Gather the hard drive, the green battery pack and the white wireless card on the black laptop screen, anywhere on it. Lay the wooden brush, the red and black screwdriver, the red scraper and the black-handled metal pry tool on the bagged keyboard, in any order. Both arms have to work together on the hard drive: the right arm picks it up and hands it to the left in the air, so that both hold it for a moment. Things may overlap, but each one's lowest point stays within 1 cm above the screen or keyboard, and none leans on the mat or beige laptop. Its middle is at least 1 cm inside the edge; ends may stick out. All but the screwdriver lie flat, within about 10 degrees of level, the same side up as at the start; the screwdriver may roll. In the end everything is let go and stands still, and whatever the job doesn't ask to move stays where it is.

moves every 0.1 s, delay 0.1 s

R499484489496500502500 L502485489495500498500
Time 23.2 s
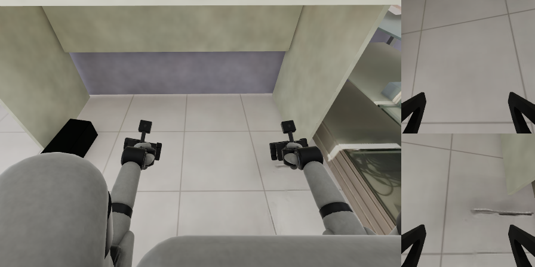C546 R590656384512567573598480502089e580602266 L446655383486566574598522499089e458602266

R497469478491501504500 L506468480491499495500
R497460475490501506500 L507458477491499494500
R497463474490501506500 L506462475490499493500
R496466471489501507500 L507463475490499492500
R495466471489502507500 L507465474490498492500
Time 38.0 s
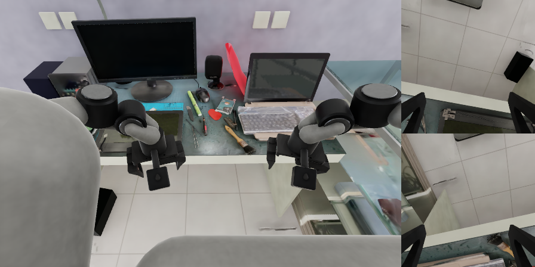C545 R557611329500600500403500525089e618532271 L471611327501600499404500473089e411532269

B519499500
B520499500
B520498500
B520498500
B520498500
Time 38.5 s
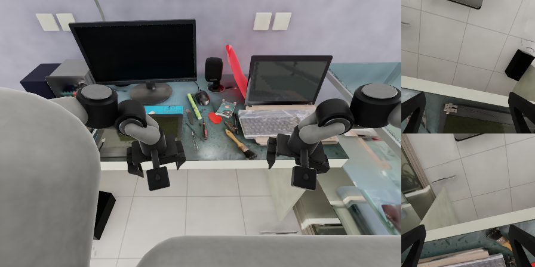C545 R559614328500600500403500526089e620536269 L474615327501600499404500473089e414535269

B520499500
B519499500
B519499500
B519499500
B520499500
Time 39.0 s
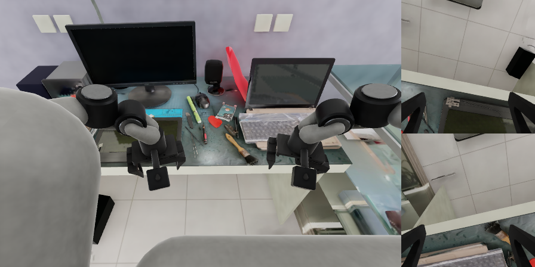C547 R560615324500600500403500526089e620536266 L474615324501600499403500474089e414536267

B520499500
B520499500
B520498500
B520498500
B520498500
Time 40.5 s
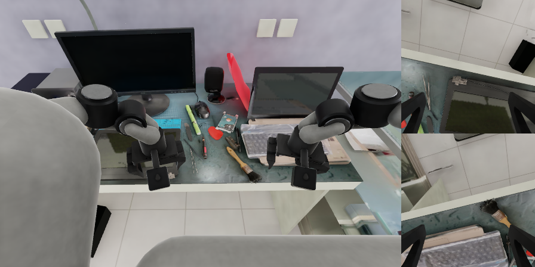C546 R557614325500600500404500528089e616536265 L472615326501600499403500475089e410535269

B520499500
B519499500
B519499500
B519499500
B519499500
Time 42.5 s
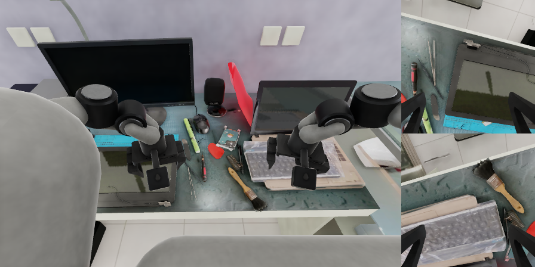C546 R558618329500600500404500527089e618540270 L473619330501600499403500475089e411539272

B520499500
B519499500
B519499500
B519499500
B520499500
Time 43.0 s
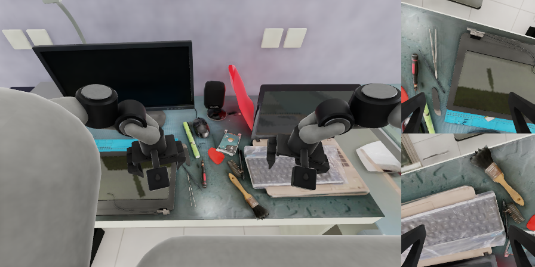C546 R558613327500600500403500526089e619535268 L472614326501600499404500473089e412535268

B520499500
B520498500
B520498500
B520498500
B520499500
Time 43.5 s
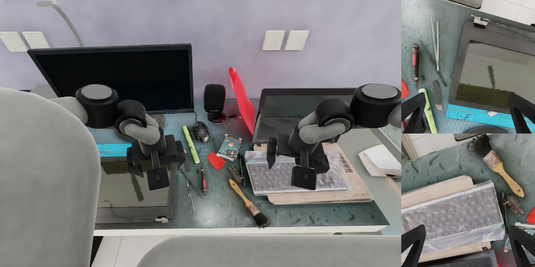C547 R558615324500600500404500526089e619536265 L473615324501600499403500474089e412536267

B520499500
B519499500
B519499500
B519499500
B519499500
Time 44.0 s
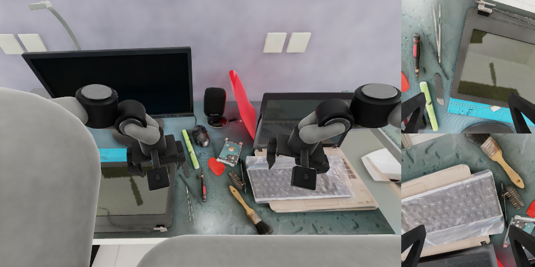C546 R559617324500600500403500525089e620539266 L474618323501600499404500473089e413538265

B520499500
B520498500
B520498500
B520498500
B520499500
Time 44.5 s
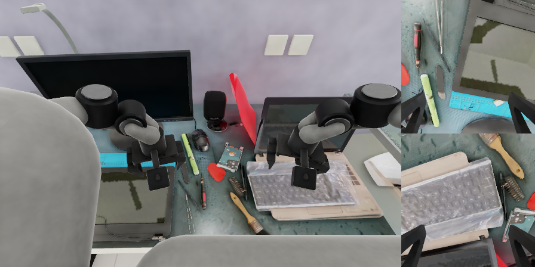C546 R559615327500600500404500527089e619536268 L473615327501600499403500475089e412536270

B520499500
B519499500
B519499500
B519499500
B520499500
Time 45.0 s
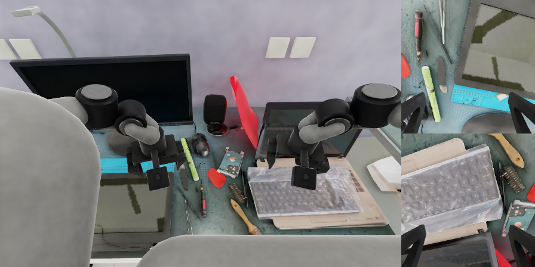C546 R557614325500600500403500526089e617535266 L471615325501600499404500474089e411535267

B520499500
B520498500
B515499500
B510499500
hold
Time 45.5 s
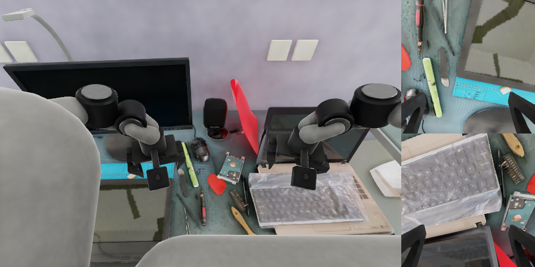C545 R560613325500600500403500526089e620534265 L475613325501600499403500474089e414534266

hold
hold
hold
R495506490500494500465 L504506509500500500460
R490513481500488500465 L508512518500500500460
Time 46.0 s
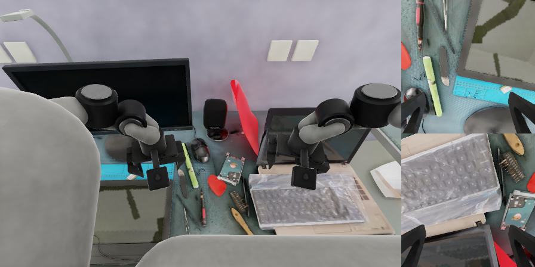C545 R560613325501600501403500524076e620535265 L475614325501600499404501473075e415536268

R484519472499485500478 L512516524500500500463
R482521469499484501500 L514517523500500500483
R481520470499484501500 L514519522
R482519470499484501500e497508502 L514518522
R482519471499484501500e496507503 L514518523
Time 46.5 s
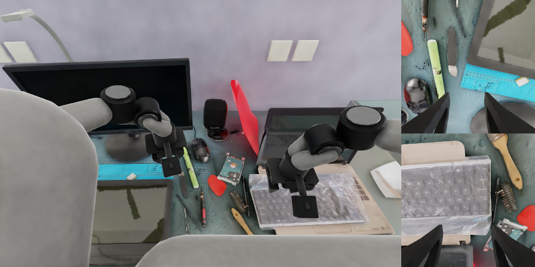C545 R553624310501600500400501497052e620540265 L480622339500600501404500472037e420547277

R484516475500484501500 L515518523
R484515479501484501500 L515518523e521515521
R482518472500483501500 L515518522499500499500e522512520
R480520468499484502500 L515517523
R481519471499485502500e493515505 L516514526
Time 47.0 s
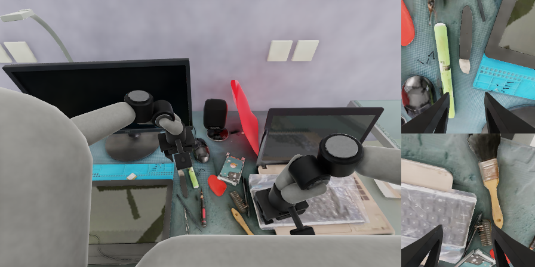C545 R547634299502600502405502470052e618547266 L485632350500600498404499471037e430557286

R485523477499488501500e492514507 L516516524
R492524489500492500500 L514518519
R496517498501496500500 L511512511
R496513494 L508512505
R497510497 L505515504500500499500
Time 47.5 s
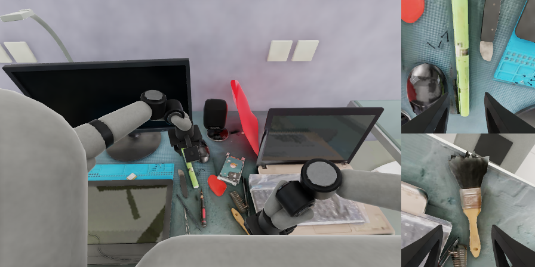C545 R542643292500600501409501457052e615554268 L489638360500600500404500472037e440563293

R499510497 L503517502
R499508497e497500504 L504515499
R499506497e497497505 L504509499
L503507499
R498499504 L502508498
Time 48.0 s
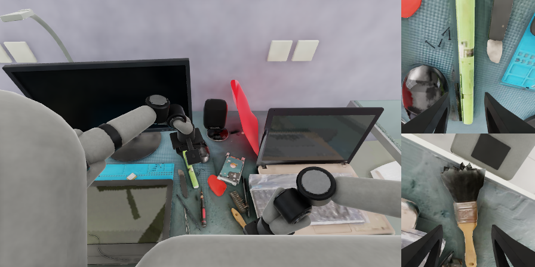C545 R542647290500600499410500457052e615555268 L490644362500600500404500471037e443565294

R499499502 L501510498
L501510497
L501508498
L502505498
L502503498
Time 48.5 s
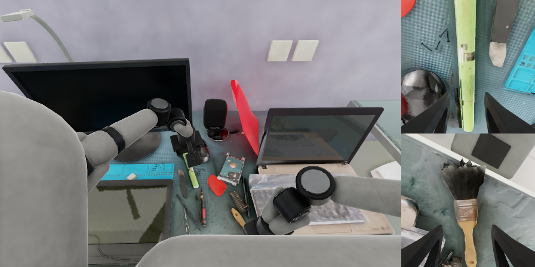C545 R542647290500600500410500457052e614555269 L490648362500600500404500471037e444567294

L502502498
L501501498
L501502498
L501502498
L500501498
hold
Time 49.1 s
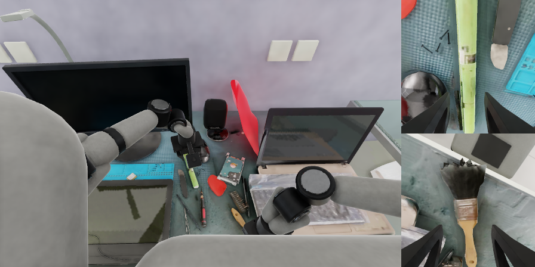C545 R542647290500600500410500457052e614555269 L490648361500600500404500471037e445567294

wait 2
R501506499 L501504495
R502511498 L502508492
R502514496 L500510491
R500510495 L499508493
R499508496 L499506496
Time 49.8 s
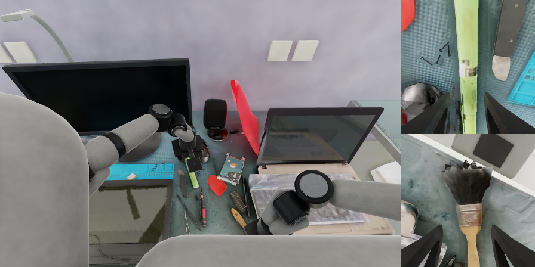C545 R543651291500600501410501457052e614557268 L491651359501600499404501472037e444569293

R500508497 L499506499
R500509497 L500507498
R499506497 L500505498
R499506498 L500506499
R500507499 L500507500
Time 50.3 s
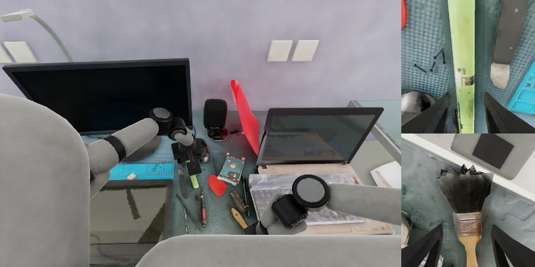C545 R542654290500600501410500456052e613559268 L491654358501600500404501472037e444570292

R500506498 L500505499
R499503498 L501501499
R499501498
Re499497502
R500501498
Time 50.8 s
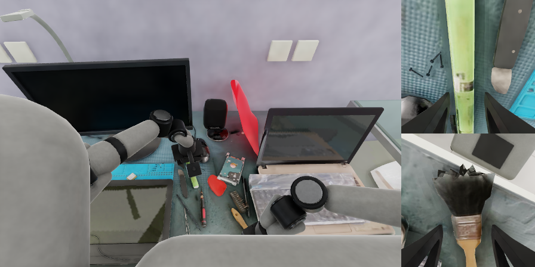C545 R542655291500600501410500457052e613560268 L490655358501600500404501472037e445571292

hold
hold
hold
hold
R501499500500501500460 L500500500500500501462
R500499500500501500460 L500500500500499500462
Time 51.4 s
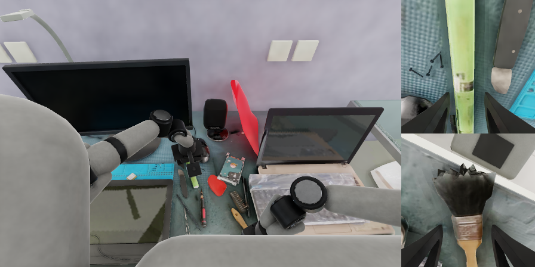C545 R542655290500600501410500457039e613560269 L491655358501600500404501472022e445571292

R500499500500500500462 L501499500500500500478
R501499500500500500467 L499499500500500500482
R501499500500500500467 L499499500500500500482
R500499500500500500467 L499500500500500500482
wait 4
R500494500 L500493500
R500489500 L500488500
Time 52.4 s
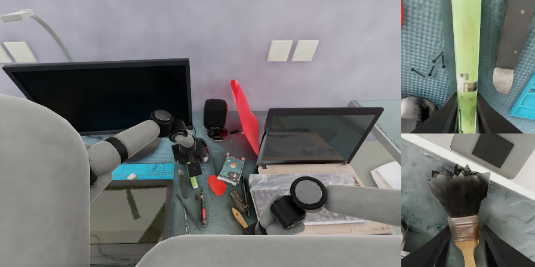C545 R542655291500600501410500457034e613559269 L491655358501600500404501472019e444570292

R501478500 L496478497500499501490
R501469501 L492470496500498500490
R507468506 L480471494501496500490
R513470511500499499490 L470479489501493501490
R521477514500498499490 L464491482500492502490
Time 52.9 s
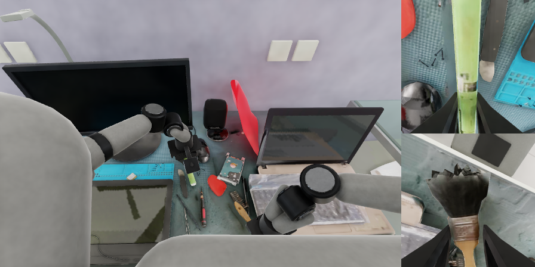C545 R545643291500600499410500457034e616550268 L486644354501600500406501467019e435565287

R523482520501497500490 L465497480500492502490
R526490520501497500490e503476499 L467499480500492500490
R527495521501497500490e501481500 L469501478499493499490
R531498522501497499490 L468501479499493500490
R529499519 L468500480499492500490
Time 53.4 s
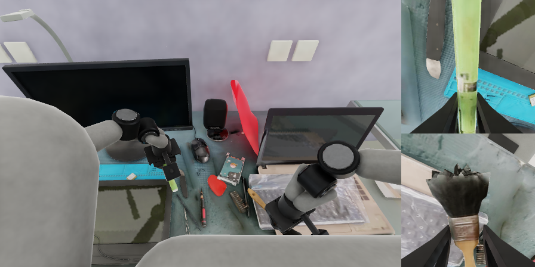C545 R556639300499600500412499453034e617541268 L470643346500600501410500456019e424558278

R529499521500498499490 L469500479499492500490
R529498520500497499490 L468500479500493500490
R528499520501497500490 L469499479500493500490
R528500519500497500490 L469499479499492500490
R528504518499498499490 L469499480499492500490
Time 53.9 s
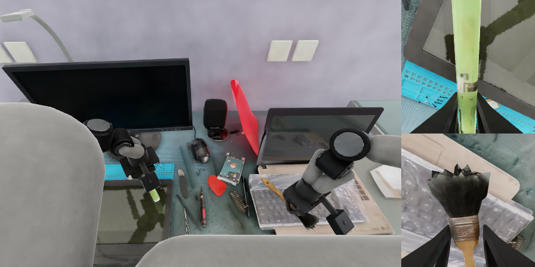C545 R571638312499600501415500448034e618539268 L453643336500600501417500444019e415548268

R526507516499498499490 L469500480500492500490
R518515511 L469500479500492500490
R512521507499498501490 L469499479499493500490
R504520501 L469499480499493500490
R499515499 L470499481500492500490
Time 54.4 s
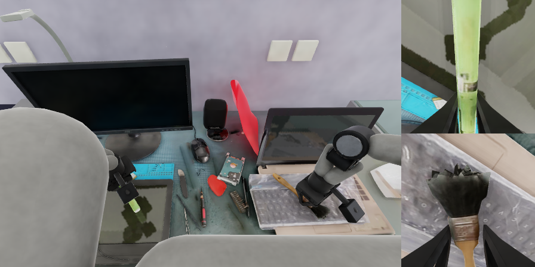C545 R582645317502600499416501445034e618542269 L437643326500600501425500434019e412538261

R496506501 L470500479500492500490
R497502501 L470499479500493500490
L471501481500493500490
L474503484500493500490
L479504487499494500490
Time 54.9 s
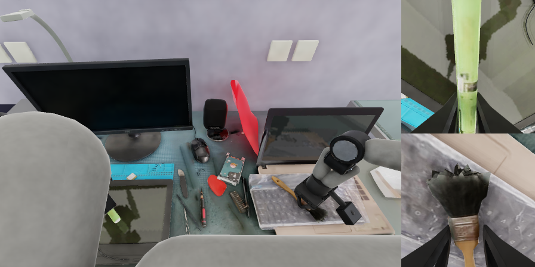C545 R581647317501600499416500445034e617545269 L424643317500600501433501426019e411531257

L486507491499496500490
L492509494
L495510494500498500490
L496508496
L496507497
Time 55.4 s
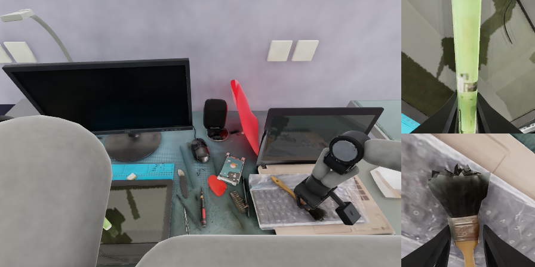C545 R581647317500600499416500445034e617545269 L419647314500600500437500423019e411531256

L497505498
L500505499
L502506501
L502508501
L501506501
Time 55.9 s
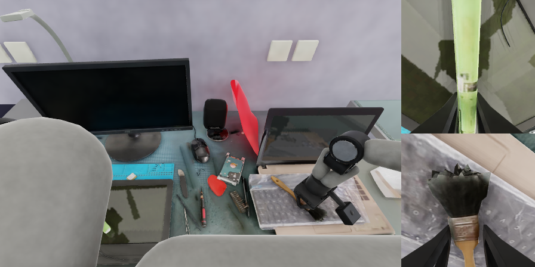C545 R581647317500600499416500445034e617545269 L418651312500600499437499422019e411533256

L501502502
L500499503
L500498503
L500498503
L500498503
L499498503
L500499501
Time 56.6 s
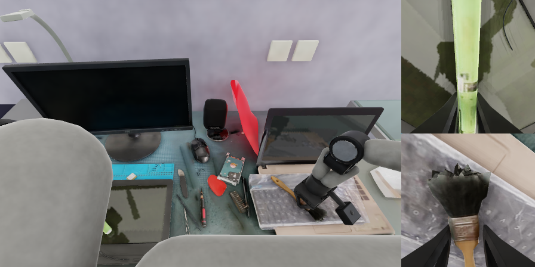C545 R581647317500600499416500445034e617545269 L418651313500600500437500422019e410534256

hold
hold
hold
R500499500500500500540 L500499500500499499514
R500499500500500500540 L500499500500499499514
R500499500500500500540 L500499500500500500512
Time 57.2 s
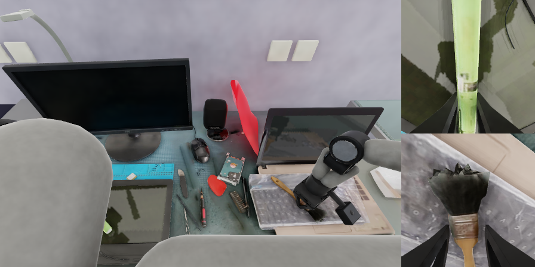C545 R581647317500600499416500445058e617545269 L418651313500600500437500422030e410534256

R500499500500500500526
R500499500500500500512
R500499500500500500505
hold
hold
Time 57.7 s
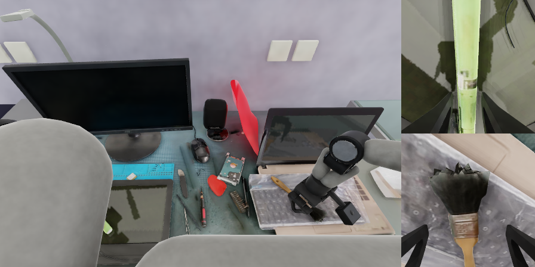C545 R581647317500600499416500445083e617544269 L418651313500600500437500422031e411533256

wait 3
R498486501501501500500 L500487500
R496473502 L501475500
R487471510502507501500 L506470504498501498500
R480478516504512501500 L509468512497502497500
R472489517504514501500 L517474517497504496500
R468494519504515502500 L523478520497505495500
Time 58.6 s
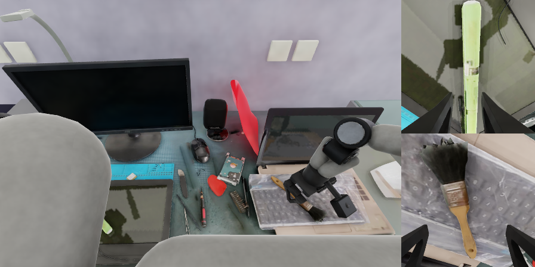C545 R575638321499600503410500457083e617541270 L420641314503600496436499423031e411529256

R467497519504516502500 L528484521495505493500
R470499517504516501500 L527487522495504493500
R470500517504515501500 L526488523495504493500
R469500517504515500500 L528489522495505493500
R469500516504515500500 L528489523495505493500
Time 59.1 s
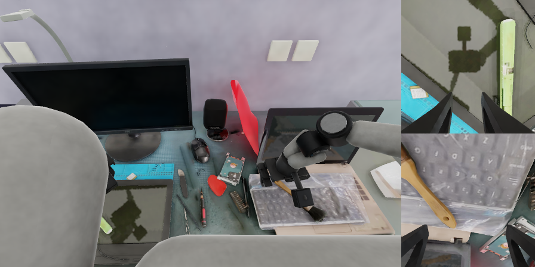C545 R557637332499599513401501487083e613546276 L434634325514598485431499428031e412536262

R468501515503515501500 L528488523495505493500
R468502514503515501500 L528488523495505494500
R466502513503515500500 L529487523495505494500
R467502513503515500500 L527488522495505494500
R466502513503515500500 L525489520496505494500
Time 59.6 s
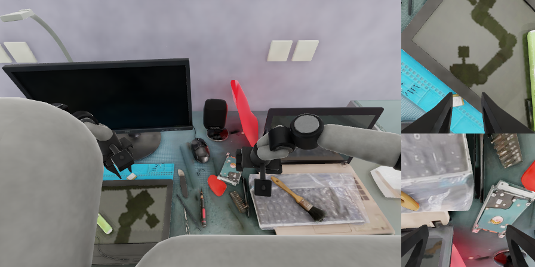C545 R543637341503598521401500513083e608554281 L445630334521594474426498433031e415545271

R468505513503515500500 L515492512498503496500
R469506511503513500500 L507495506
R480505506501508499500 L500497502
R489512501500504499500 L499497502
R495517502500503499500 L499496501e501489503
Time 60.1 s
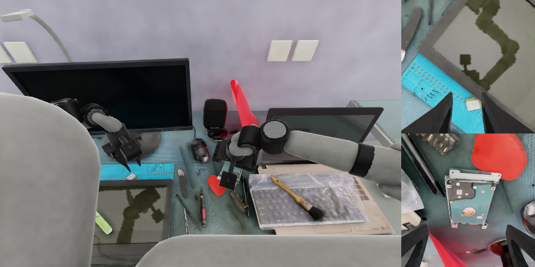C545 R529638348507596525406498534083e599564286 L450629337525592470424499435031e419549276

R496519499499503499500 L499496501e502488504
R495515499 L501495503
R495508500500501500500 L502497502
R498508499 L501501499
R499508498
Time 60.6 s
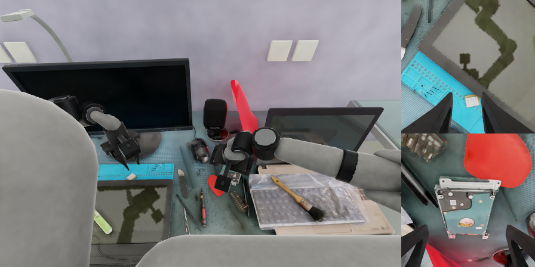C545 R528645349510596525407500538083e595569286 L450628338524593471424499435031e419546276

R500510498
R500509498
R500509498 Le502491503
R499507498 Le502491503
R499505497 L500497502
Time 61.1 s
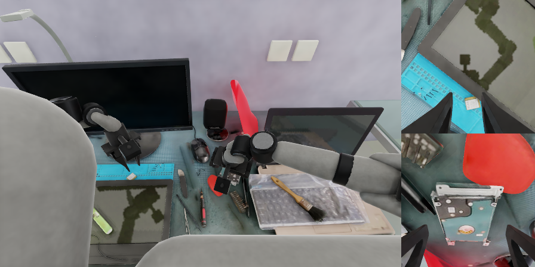C545 R528649349510596525408500538083e594570286 L450629337524592470424499435031e420545277

R499502498 L501497502
R499501498
R499501498
R500502498
hold
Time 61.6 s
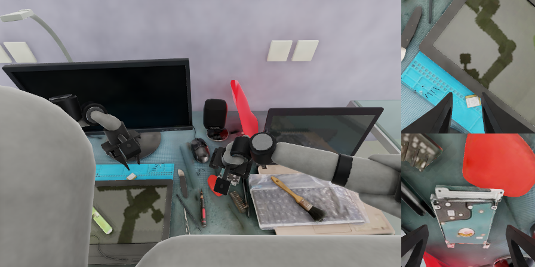C545 R528649349510596525408500538083e594571286 L450628338524593471424500435031e420545277

hold
hold
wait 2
R500504499
R499508498
R499509497500499501500
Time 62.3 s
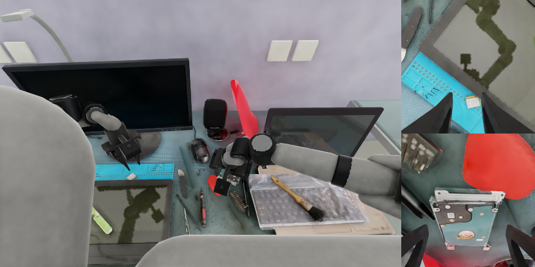C545 R528651348510596525407500538083e594571286 L450628338524593471424499435031e420544278

R499507497
R500505499
R501506499
R499507499
R499505500
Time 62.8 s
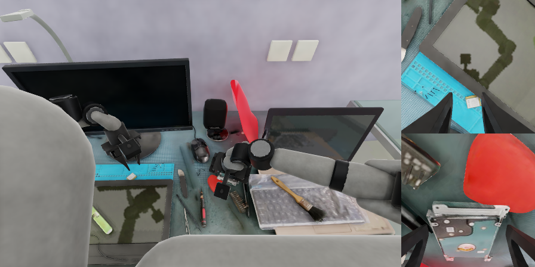C545 R528655348509596525407499537083e593573285 L450628338524593471424499435031e420544278

hold
hold
hold
hold
R500499500500500500460 L500499500500500500540
R500499500500500500460 L500499500500500500540
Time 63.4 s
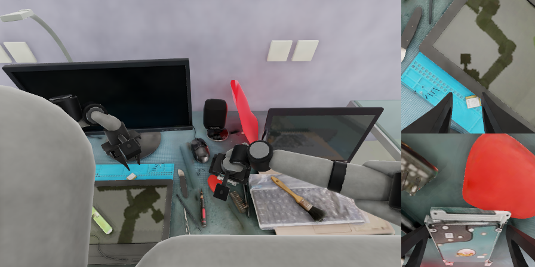C545 R528656348509596525407499538070e593573285 L450628338524592471424500435045e420544278

R500499500500500500460 L500499500500500500540
R500499500500500500460 L500499500500500500525
R500499500500500500460 L500500500500500500513
R500499500500500500460
hold
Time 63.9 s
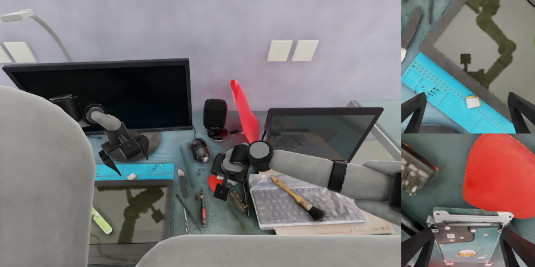C545 R528656348509596525407499538068e593573285 L450628338524592471424500435088e420544278

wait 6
R500492500
R500486500
R498474500500499500490
R499465501501498500490
R494465499501492500490
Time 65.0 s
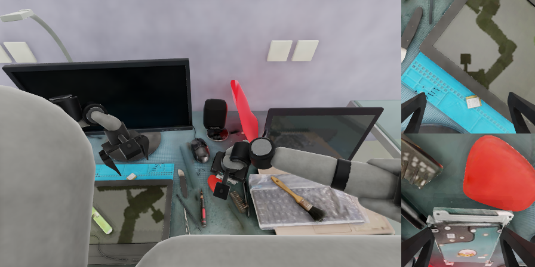C545 R527648347508597525407498536068e594571286 L450628338524592471424500435088e420545278

R491469495500487499490
R488480491500485499490 L511497502499499499500
R485489490501483500490 L523496504498498498500
R484495489501482500490 L531496506497498498500
R483495491501482500490 L533494506497498498500e509497511
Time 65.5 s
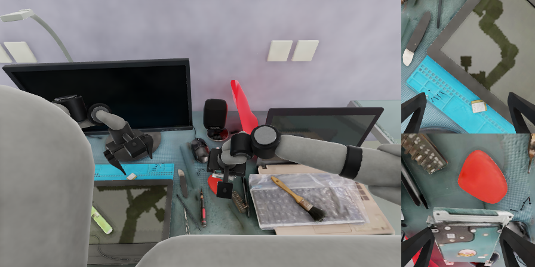C545 R521642341502597525400500509068e596565288 L457628339527591469425500434088e421545279

R482494493501482500490 L532494506497498498500e509496511
R482495493501482500490 L531493509498497498500
R484497492501482500490 L530494509498497498500
R484497491501482500490 L531496505497497498500
R484496492501482500490 L532501502497498498500
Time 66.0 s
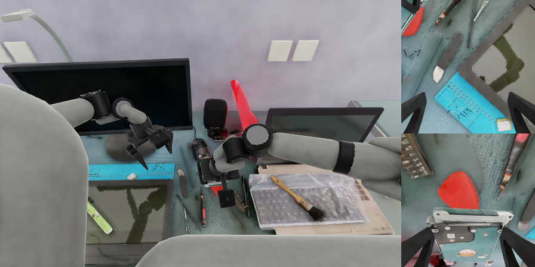C545 R512641335493597525403499476068e593563291 L473626342533588467429500430088e425546284

R483496492501482500490 L532503501497499498500
R489496497501490500490 L519503500
R489496496501490500490 L512509495
R489497495501487500490 L508514493e504500503
R490497496501489500490 L506512494499499500500e504499503
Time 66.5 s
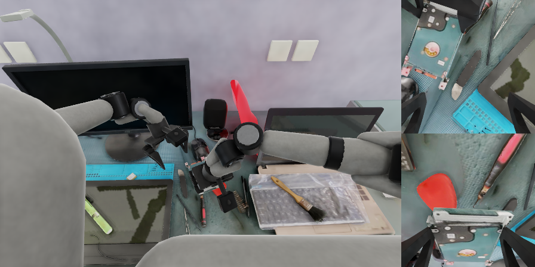C545 R506641331487597522412500452068e589563293 L483629342536587465429501430088e428549287

R490497497501490500490 L502505498
R491498496501490500490 L499498503
R490497495501490500490 L498498503
R492497497500493500490 L498498503
R494497500501494500490 L498498502
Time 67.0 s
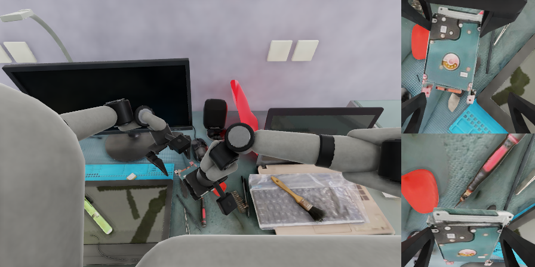C545 R501641327484597520421499439068e586563295 L484631340536586464429500429088e429549287

R494497500501494500490
R494497498501493500490
R493497497501493500490
R495498499500495500490
R497498501
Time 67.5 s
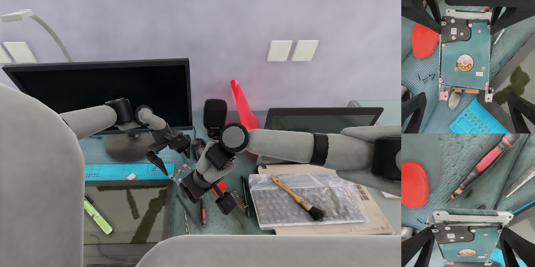C545 R498641325481597518428499430068e584562296 L484631341536586464429500429088e429549287

R499497503
R500497503
R500497502
R500498502
R499498501
